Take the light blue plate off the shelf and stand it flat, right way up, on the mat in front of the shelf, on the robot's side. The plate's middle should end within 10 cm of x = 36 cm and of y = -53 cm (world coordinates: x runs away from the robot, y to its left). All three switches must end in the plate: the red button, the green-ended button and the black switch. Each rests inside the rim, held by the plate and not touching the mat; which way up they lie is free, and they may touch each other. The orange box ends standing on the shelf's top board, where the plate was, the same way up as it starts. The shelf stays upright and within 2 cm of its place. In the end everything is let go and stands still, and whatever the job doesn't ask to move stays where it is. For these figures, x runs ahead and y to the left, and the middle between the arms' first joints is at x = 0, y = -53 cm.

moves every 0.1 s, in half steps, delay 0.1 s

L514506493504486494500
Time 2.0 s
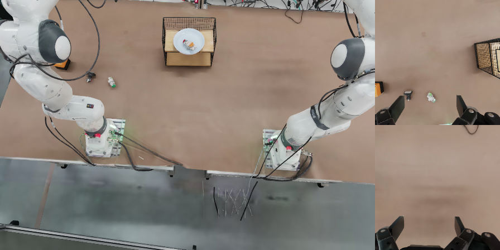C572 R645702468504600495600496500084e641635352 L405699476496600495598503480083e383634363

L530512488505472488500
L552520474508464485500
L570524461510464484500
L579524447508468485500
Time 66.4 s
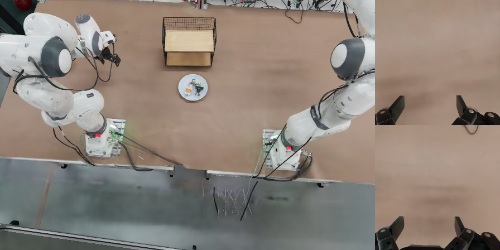C572 R645702468504600495600496500083e641635352 L386775436501600500598499479083e386631349

L396488511
L397490513
L400494514496500500500
L400498514
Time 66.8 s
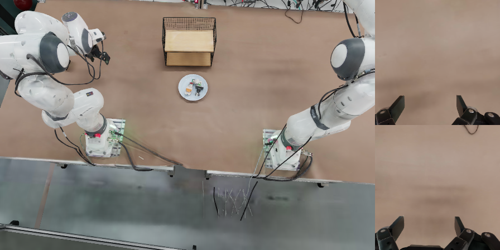C572 R645702468504600495600496500083e641635352 L370773438499600502598501479083e384631350

L402500515
L403502517496502496500
L402502515496502496500
L402500515496502497500
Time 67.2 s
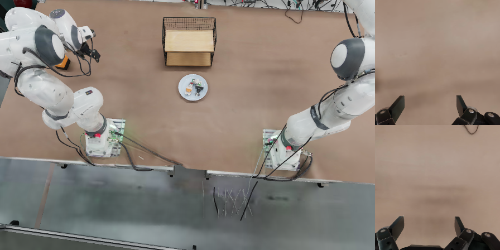C572 R645702468504600495600496500083e641635352 L356772441499600502598502480083e379632354

L401500516
L402498515495502498500
L402498515494502496500
L402500515496502496500
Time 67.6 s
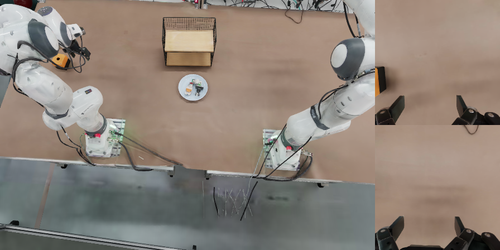C572 R645702468504600495600496500083e641635352 L342772445498600502598502481083e374633358

L402500518496504496500
L401500516496504496500
L402500515496502496500
L403500517
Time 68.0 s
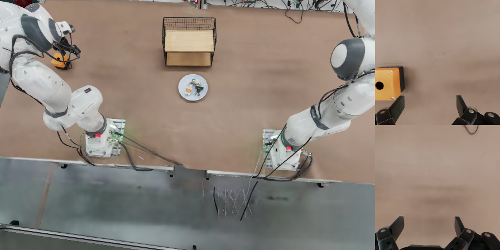C572 R645702468504600495600496500083e641635352 L328771448499600502598502481083e367634363

L403504517
L403506517
L403514517496504497500
L405520516496504497500
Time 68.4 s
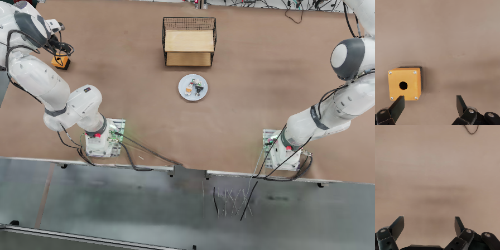C572 R645702468504600495600496500083e641635352 L313771451499600501598502481083e361637367

L433516509496504497500e466524535
L444526508496504496500e469526536
L454532507496504496500
L464534509497502495500
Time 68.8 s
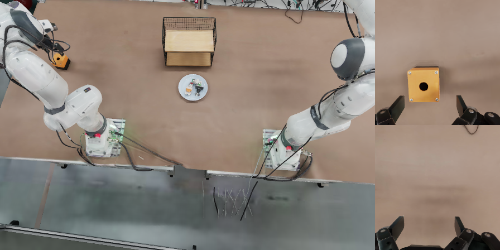C572 R645702468504600495600496500083e641635352 L302774453498600501598502481083e355641372

L477526507
L485526505
L493524504
L496524502
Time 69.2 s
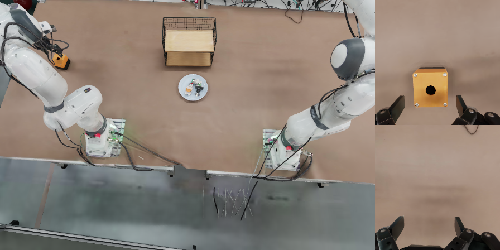C572 R645702468504600495600496500083e641635352 L298779454499600499598501481083e351644376

L496522500
L496522500
L496520500
L496518500
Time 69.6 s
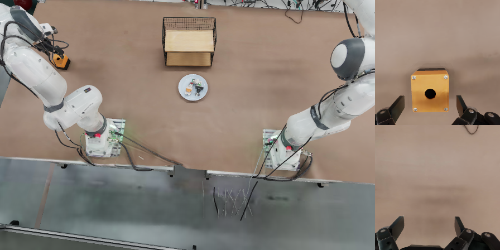C572 R645702468504600495600496500083e641635352 L298783454499600499598501482083e350645378

L494518501
L494512501
L496508500
L496502500
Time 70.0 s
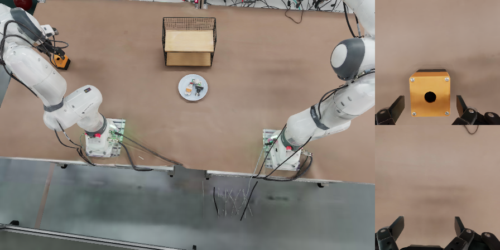C572 R645702468504600495600496500083e641635352 L298785454499600499598500482083e349646379

L496500500
L497498499
L496498497
hold
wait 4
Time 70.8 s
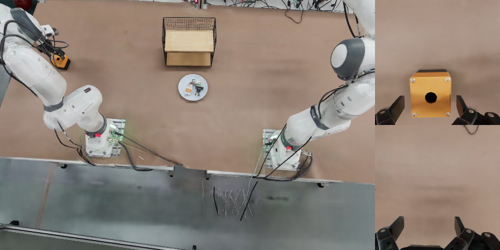C572 R645702468504600495600496500083e641635352 L297785454499600499598500481083e349647379

hold
hold
L504500503
L504500503
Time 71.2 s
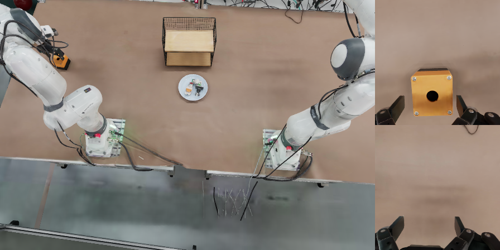C572 R645702468504600495600496500083e641635352 L297785454499600499598500480083e349647379

L504500503
L504504504
L503510505502496499500
L503512505
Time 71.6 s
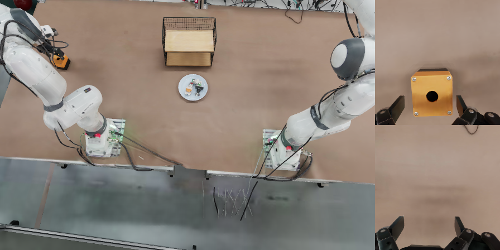C572 R645702468504600495600496500083e641635352 L297785454500600499598500480083e348647379

L503516505
L502520504
L502518504
L502520504
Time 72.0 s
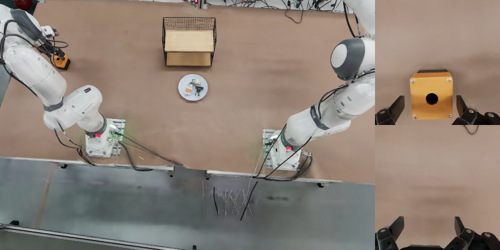C572 R645702468504600495600496500083e641635352 L297787454500600500598500480083e348647380

L502520504
L502516504
L502518504
L501520502
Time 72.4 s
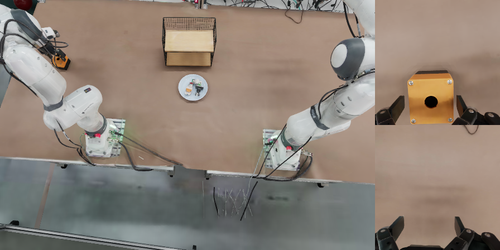C572 R645702468504600495600496500083e641635352 L297789454500600500598500480083e347648381

L501516502
L501518502
L501520502
L501516502
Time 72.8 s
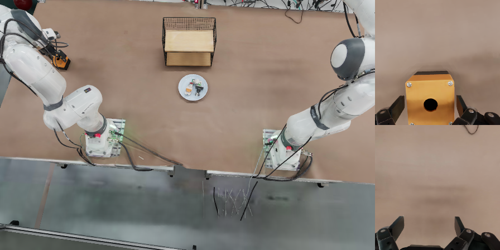C572 R645702468504600495600496500083e641635352 L297792454500600500598500480083e346649382

L501512502
L501508502
L502504504
L502502504
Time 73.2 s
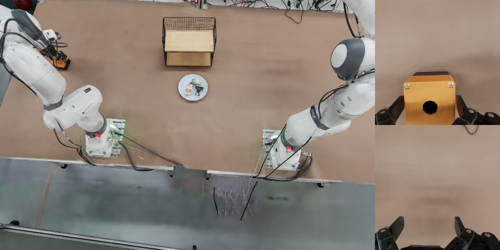C572 R645702468504600495600496500083e641635352 L297793454500600500598500480083e346650382

hold
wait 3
L500502500500496500460
L500502500500498500460
L500500500500498500460
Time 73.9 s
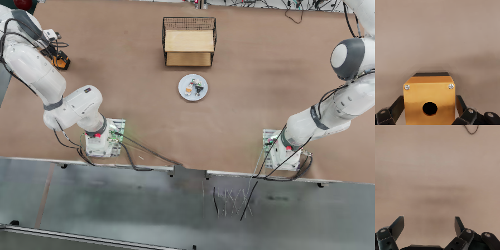C572 R645702468504600495600496500083e641635352 L297793454500600500598500481077e346650383

L502500499500498500460
L502500499500500500460
L503500501500500500460
hold
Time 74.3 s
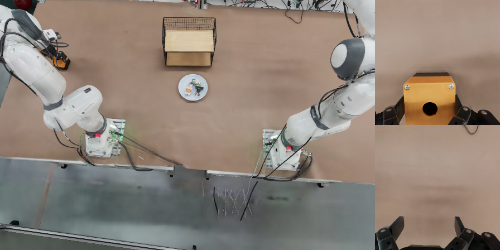C572 R645702468504600495600496500083e641635352 L297793454500600500598500482073e346650382

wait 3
L509472500
L516444501
L534422501
L552404496497498499490
L570400492
L584406485
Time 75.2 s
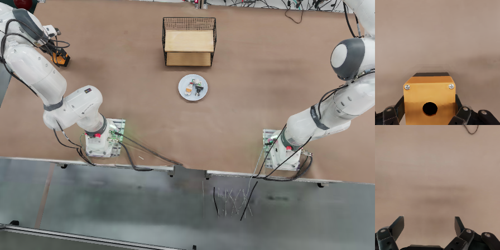C572 R645702468504600495600496500083e641635352 L300786457499600501598501482073e350647381

L593418480499496498490
L595428475
L597436474
L597440474
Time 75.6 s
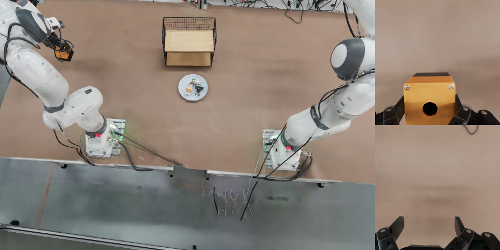C572 R645702468504600495600496500083e641635352 L312776459500600501599501483073e357641375

L597442474
L597444474497496499490
L595444475
L595444475
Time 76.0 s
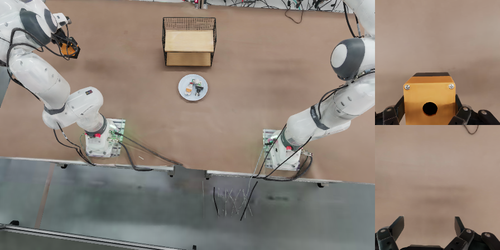C572 R645702468504600495600496500083e641635352 L326770460500600501599500484073e364638370

L593444476
L590444475
L590444475498496501490
L589444476
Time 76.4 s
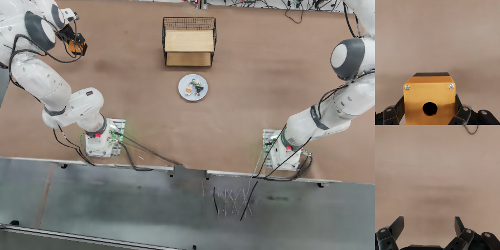C572 R645702468504600495600496500083e641635352 L340763461501600501599499485073e370635365

L589444476
L588444474
L586446475496496502490
L584446476
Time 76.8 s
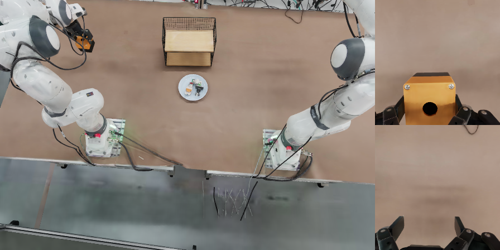C572 R645702468504600495600496500083e641635352 L353757462501600501599499486073e375633360

L582448477
L583448479
L581448480499496503490
L582448481
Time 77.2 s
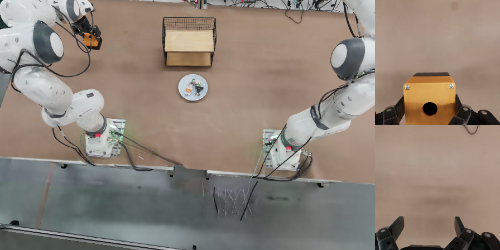C572 R645702468504600495600496500083e641635352 L367751462501600500599499487073e379632356

L581448484
L581448484
L581448487
L580448489499496503490
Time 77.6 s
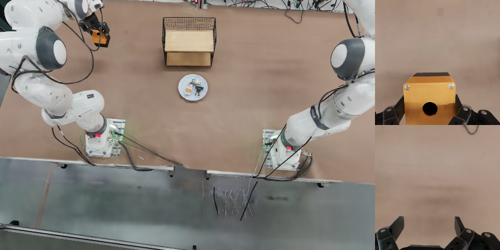C572 R645702468504600495600496500083e641635352 L381746462501600501599499488073e382632353

L580450489
L580450489
L580452489496496502490
L578452490
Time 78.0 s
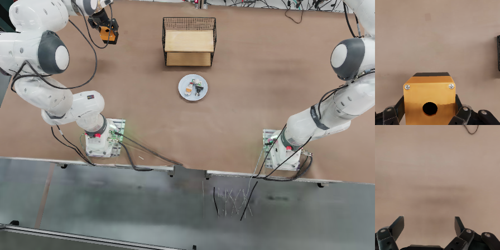C572 R645702468504600495600496500083e641635352 L395740462501600501599499489073e385631351

L579454492
L580456494499496503490
L581458496
L581462496
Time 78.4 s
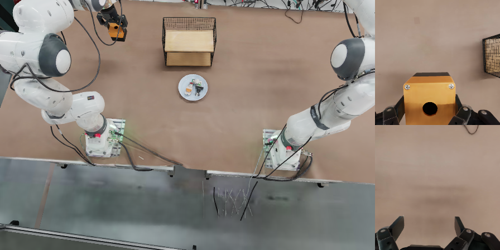C572 R645702468504600495600496500083e641635352 L409735462501600501600499490073e386632350

L581464497496496502490
L580466500496496502490
L582470504496496502490
L581472506495496503490
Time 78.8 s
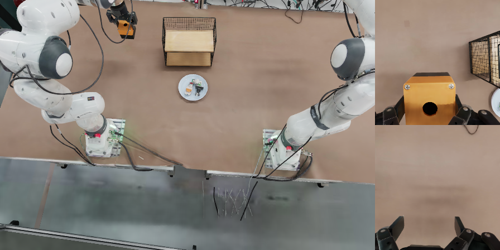C572 R645702468504600495600496500083e641635352 L423730462501600502600499492073e388632351

L582474508496496504490
L580476512496496504490
L576478514496498506490
L572478515497498508490
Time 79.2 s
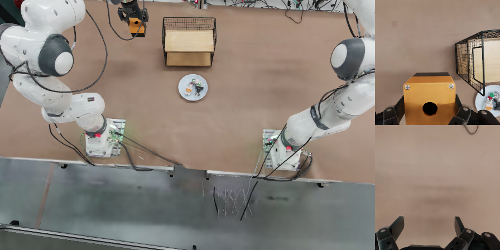C572 R645702468504600495600496500083e641635352 L438726462503600501600497494073e388633355

L572480515497498508490
L573480517500498509490
L576482518500498509490
L576482518500498509490
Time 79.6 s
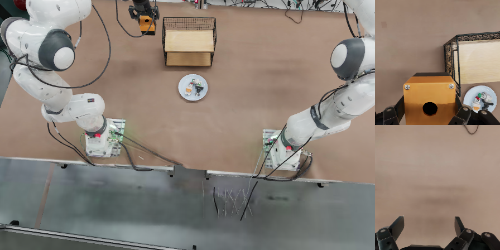C572 R645702468504600495600496500083e641635352 L452723463503600500600497495073e389634362

L579484519499498507490
L578484522499498507490
L578484522499496507490
L579484523499496507490e529536568
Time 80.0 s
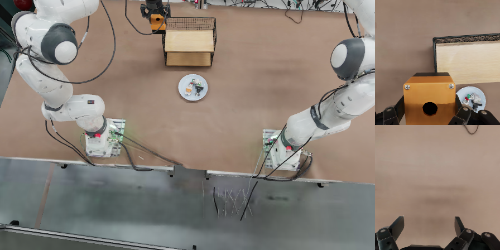C572 R645702468504600495600496500083e641635352 L466722463503600500600497496073e391637370

L580484522501498506490e535538565
L580484525502498508490
L578490526502498508490
L576494527502496508490
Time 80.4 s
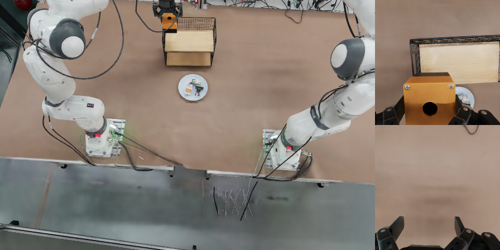C572 R645702468504600495600496500083e641635352 L481720463503600499600497497073e396642378

L575506530504496507490
L573516531503494505490
L566534530503496505490
L556548528503496505490
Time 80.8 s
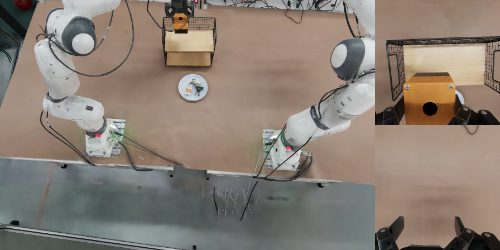C572 R645702468504600495600496500083e641635352 L495723464503600498600497498073e402649386

L538564528504498507490
L528572529504498507490
L514572529505498506490
L505564529506498504490
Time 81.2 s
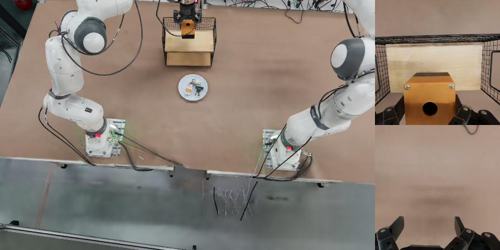C572 R645702468504600495600496500083e641635352 L504734464501600497600498499073e408656392

L495552527508498503490
L489528523509498504490
L483520520509498504490
L482514518510500506490
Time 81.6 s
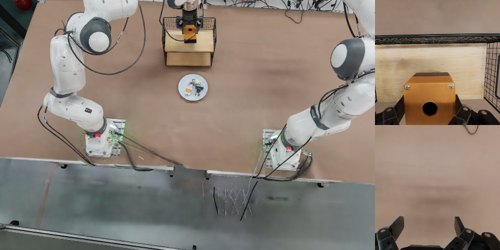C572 R645702468504600495600496500083e641635352 L506743465502600496600498500073e410660395

L481516516510500506490
L481516516510500506490
L481516516509500504490
L481516516509500504490
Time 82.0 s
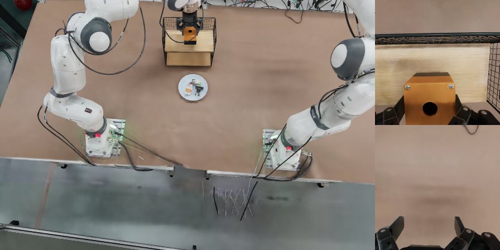C572 R645702468504600495600496500083e641635352 L506746465502600496600498500073e410660395

L481514516507500505490
L481514516507500505490
L481508516509500504490
L484502517509500504490
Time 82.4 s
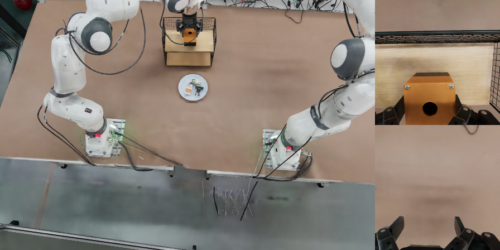C572 R645702468504600495600496500083e641635352 L506749465502600496600498500073e410661396

L481498516509500504490
L481494516510500506490
L481494516510500506490
L481494516507500505490
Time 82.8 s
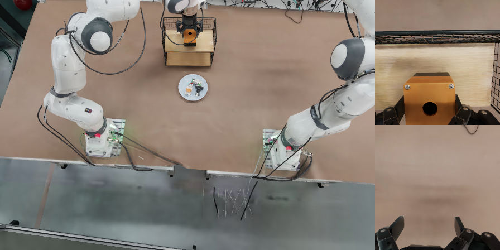C572 R645702468504600495600496500083e641635352 L506750466502600496600498500073e410661396

L483494515507500505490
L483494515507500505490
L483494515507500505490
L483494515507500505490
L483494515507500505490
L484494513506500504490
